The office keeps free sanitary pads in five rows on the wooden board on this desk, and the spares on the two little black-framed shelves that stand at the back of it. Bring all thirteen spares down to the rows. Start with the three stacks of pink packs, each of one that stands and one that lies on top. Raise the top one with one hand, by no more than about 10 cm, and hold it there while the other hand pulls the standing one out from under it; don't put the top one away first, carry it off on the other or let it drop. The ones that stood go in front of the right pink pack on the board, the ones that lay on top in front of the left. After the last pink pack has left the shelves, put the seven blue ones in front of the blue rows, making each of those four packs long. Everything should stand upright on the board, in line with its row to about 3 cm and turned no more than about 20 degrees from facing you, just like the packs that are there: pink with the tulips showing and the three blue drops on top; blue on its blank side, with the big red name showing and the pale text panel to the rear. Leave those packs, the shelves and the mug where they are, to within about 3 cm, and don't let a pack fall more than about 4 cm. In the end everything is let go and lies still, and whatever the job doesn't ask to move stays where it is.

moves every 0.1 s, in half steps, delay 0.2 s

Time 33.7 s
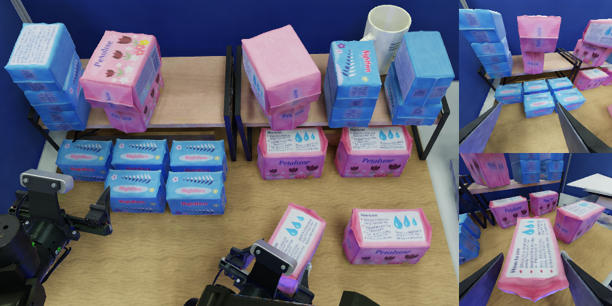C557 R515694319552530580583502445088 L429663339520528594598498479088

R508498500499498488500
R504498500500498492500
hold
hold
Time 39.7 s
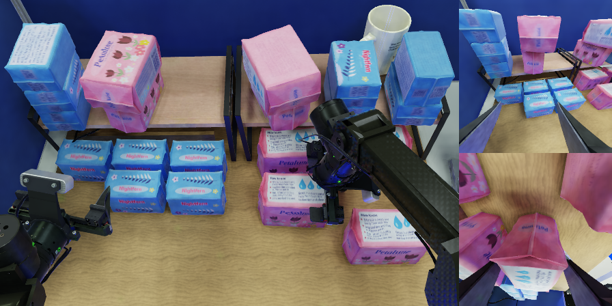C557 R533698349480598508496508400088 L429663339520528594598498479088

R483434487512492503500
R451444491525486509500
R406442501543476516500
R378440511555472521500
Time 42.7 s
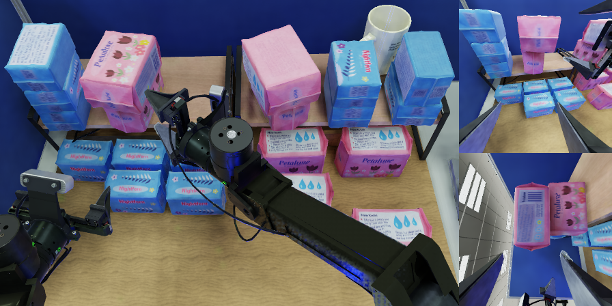C557 R459646366425501567500600498088 L429663339520528594598498479088

R462510538
R468510534
R475510523
R481510519
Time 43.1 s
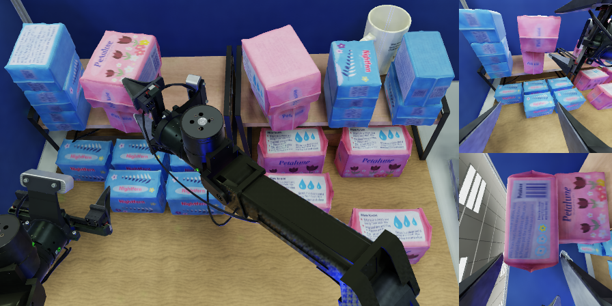C557 R449646373426501568500600499088 L429663339520528594598498479088

R487508513
R490508507
R496508502498502498460 L503500522
R498508500498502498460 L506502542
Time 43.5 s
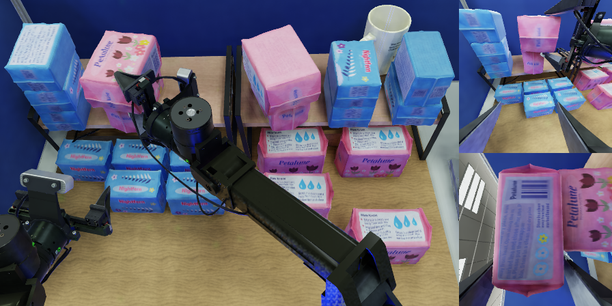C557 R445646377427501568500600499088 L429663339520528594598498479088

R500510500498502498460 L512498571
R500510500496500496460 L517494593
R502486498500500500460 L520494603506498500500
R506462496502500504460 L520496605508496500500
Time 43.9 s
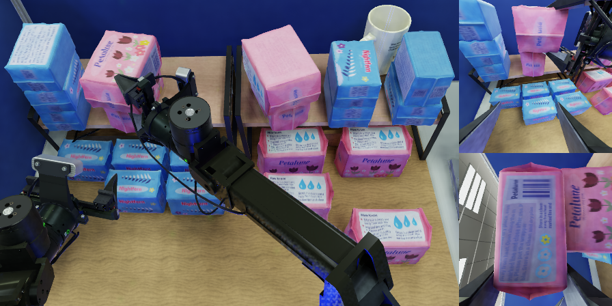C557 R445646377427500568500600499070 L431666349521530593598498479088

R510428491509500510490 L517496589508496500500
R513394487513500515490 L514494571508496498500
R515386487515500517490 L506490538508498498500
R513398487515500517490 L501490514
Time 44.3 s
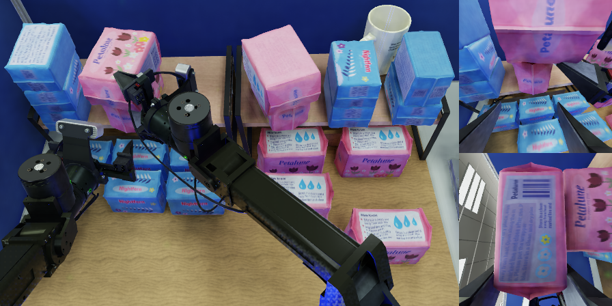C557 R445641377427500568499600500069 L435667367520528594598498480088

R508444492509500510490 L500490504
R504480496 L500494502
R500494498 L500496502
R502490498 L500496502
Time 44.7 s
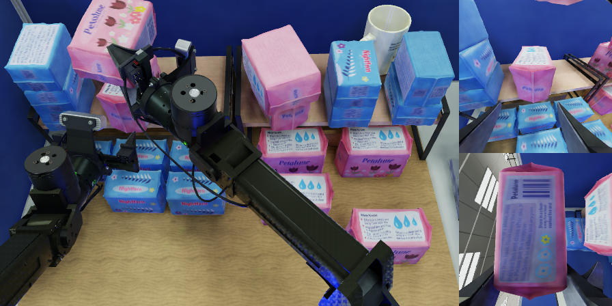C557 R447626375427489568492599507069 L435667370519526595598498481088

R502482496 L500496502
R504480496
R504482496
R502486496
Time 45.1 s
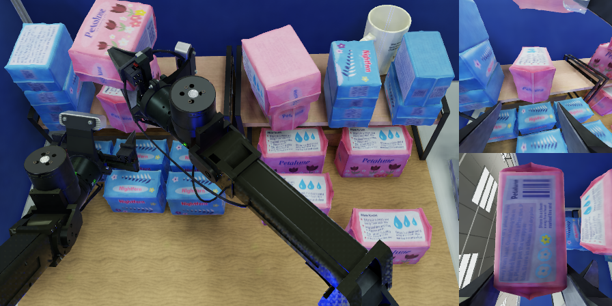C557 R447628376427491568493600506069 L435666370519525595598498481088

R502486496
R502486496
R502488496
R502490498
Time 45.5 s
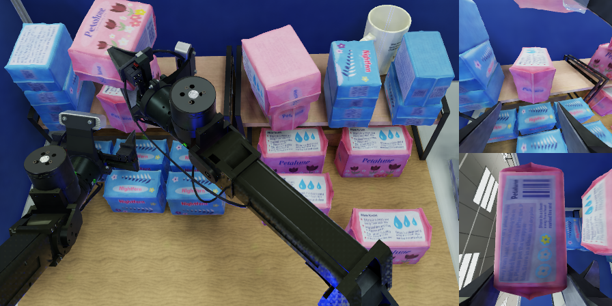C557 R447628376427490568492599506069 L435666370519525595598498481088

R502494498
hold
hold
hold
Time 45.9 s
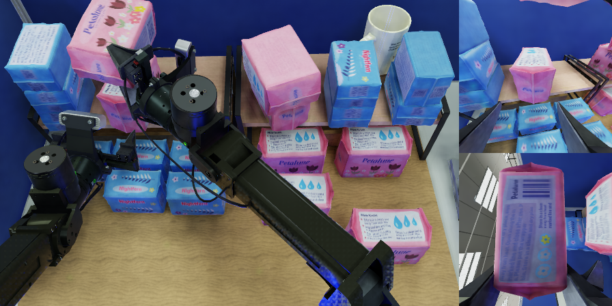C557 R447626375427489568491599507069 L435666370519525595598498481088

hold
hold
hold
hold
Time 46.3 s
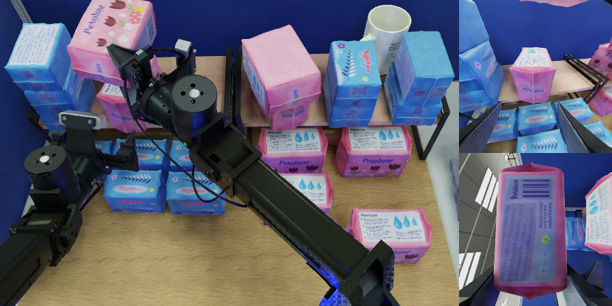C557 R447626375427489568491599507069 L435666370519525595598498481088

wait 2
L509506520
L518512539
L521516549
L517512553
L511510547
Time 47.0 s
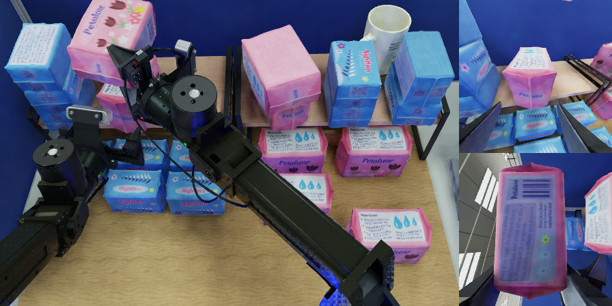C557 R447626375427489568491599507069 L437668375519525595598498480088

L510510541
L508508532
L505504526
L503502516
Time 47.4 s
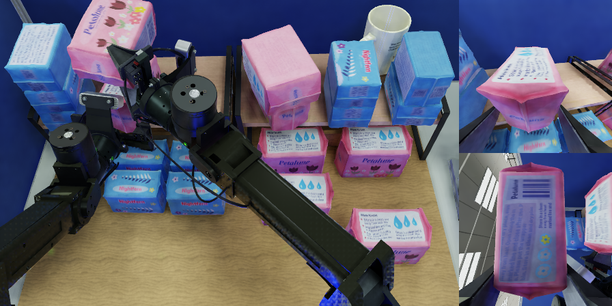C557 R447626375427489568491599507069 L439670384519525595598498481088

L503502510
L502502504500502500460
L502500502500502500460
L502500500500502500460
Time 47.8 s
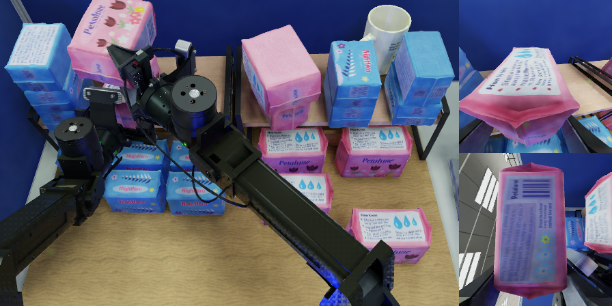C557 R447626375427489568491599507069 L440671388519525595598498481081

L500500500500500500460
L502500500500500500460
L502500500500502500460
L500500500500500500460
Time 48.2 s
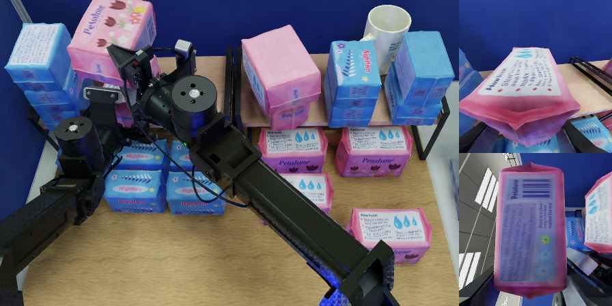C557 R447626375427489568491599507069 L440671388519525595598498481069

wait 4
L494492472
L489484447
L479486409
L472486387
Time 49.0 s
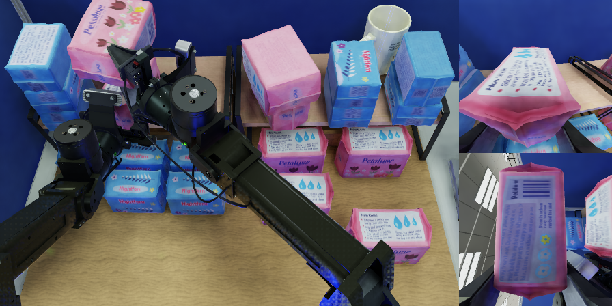C557 R447626375427489568491599507069 L440671385519526595598498481068

L487486379504506502490
L505488378506514504490
L533502376508524506490
L553514377508532508490
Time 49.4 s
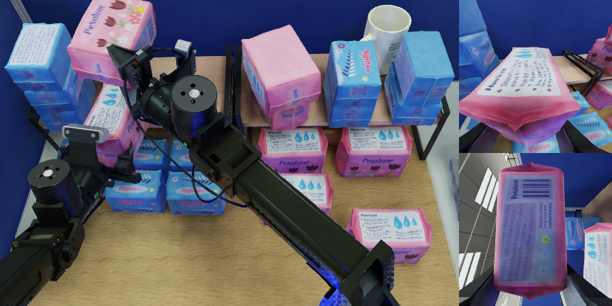C557 R447626375427489568491599507069 L436670362521526594598498479068

L576528385506540506490
L588534393506546506490
L603540408502554504490
L614536419500558500490
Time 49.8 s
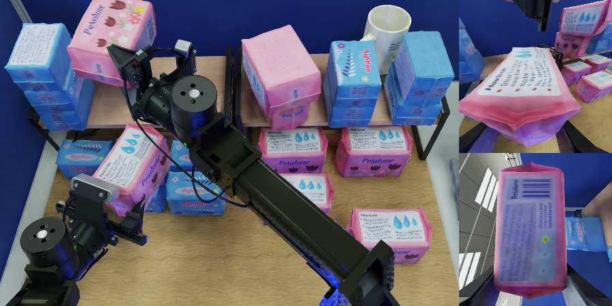C557 R447626375427489568491599507069 L447674339539525589591502459068

L624530431500560498490
L631526436500562496490
R502500494 L631524440498562494490
R505502486 L631520442498562492490
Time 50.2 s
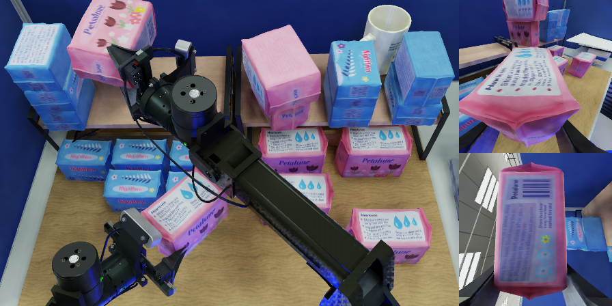C557 R447626375427489568491599507069 L466682326565527570573500432068

R510500467 L631518446499560490490
R513496453 L631522446501558490490
R519494449498500500490 L631524450503552490490
R525498452494498498490 L631522452506546492490
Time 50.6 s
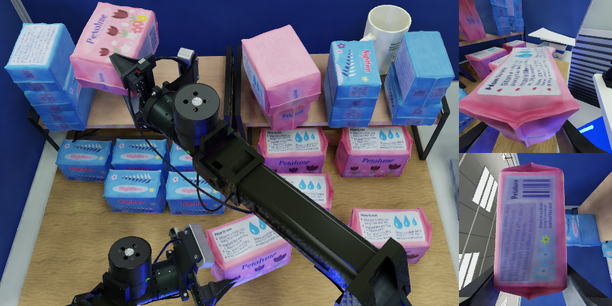C557 R448628371427491567493600506069 L495691314590529533537492407068

R552512457473490488490 L634512460510536493490
R572524458455482479490 L636506462512530493490
R593538451440474473490 L636494468516520495490
R605554444432472470490 L635486470516512497490
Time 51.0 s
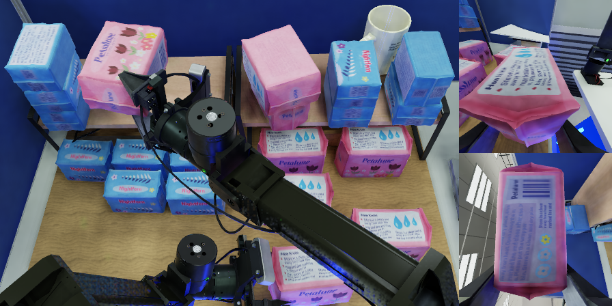C557 R453628362425497566495600499069 L518697307596527509512491401068

R607570436426472468490 L621480473516506499490
R606576430424472470490 L605484476514502499490
R588564435437478478490 L574494492510500501490
R573550442449482483490 L550500505508500502490
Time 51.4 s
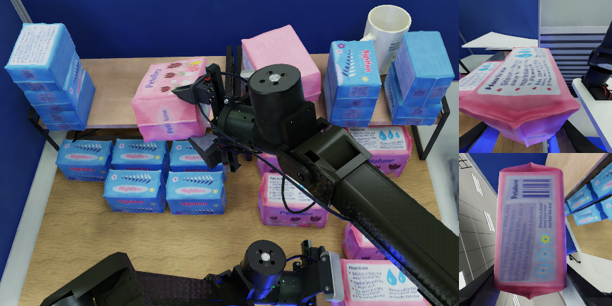C557 R476633350418536545516589458069 L547695300597524500500501400068

R536530464471488490490 L523516525
R511518481486492495490 L508526532
R498510492494494498490 L502534530
R498510494496496498490 L503528526504502494490
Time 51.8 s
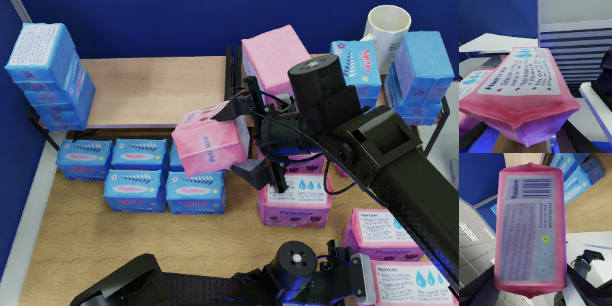C557 R488639342419552527527574438069 L556698301597526501500504400068

R498514496496496498490 L505518512504502494490
R498514496494498498490 L502512504504504494490
R498512496 L504500502504504494490
R500510500 L504498502504502494490
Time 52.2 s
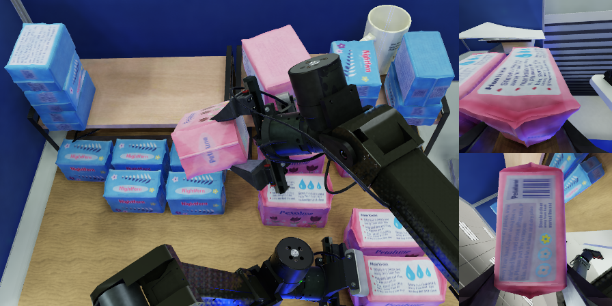C557 R488639342418552526527574438069 L556706306596527502501504400068

R500506500 L504492500504502494521
L502490500504502496521
L502490498504502498517
L500496498
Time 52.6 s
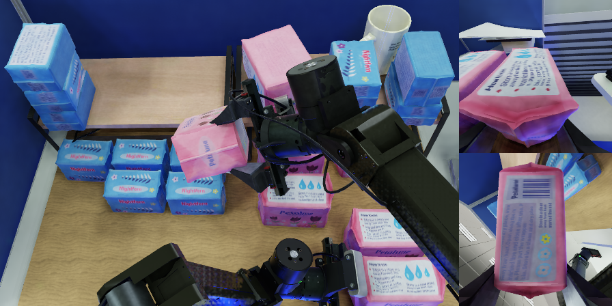C557 R488640341419553524528572437069 L556707306597526502501504400071

hold
hold
hold
hold
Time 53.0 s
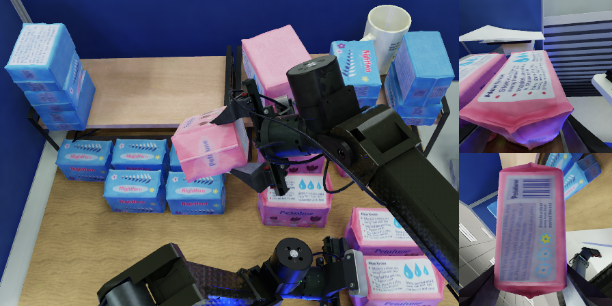C557 R488640341419553524528572437069 L556706306597524502500506400088

hold
hold
hold
hold
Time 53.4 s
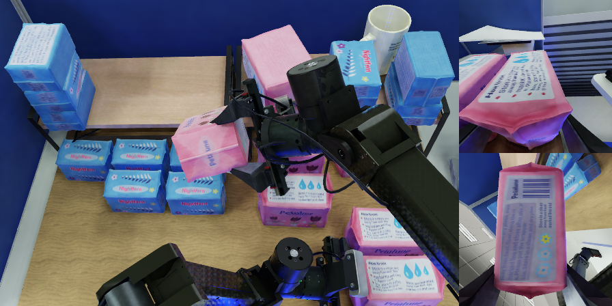C557 R488640341419553524528572437069 L556706306597525501500506400088

L470494500
L442490499
L412478505
L396470510
L387458524510496497500
L386454539518494499500
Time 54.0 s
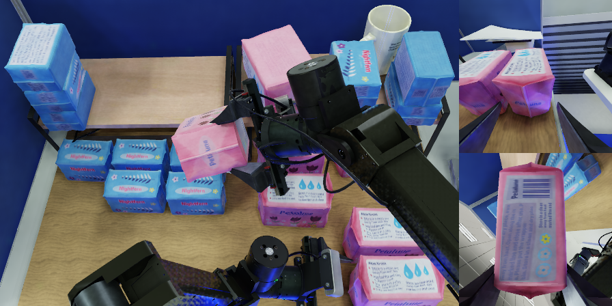C557 R488640341419553524528572437069 L546704306597526501500505400088

L384454547524492501500
L382460547524492503500
L382460545524490503500
L384458545526488501500
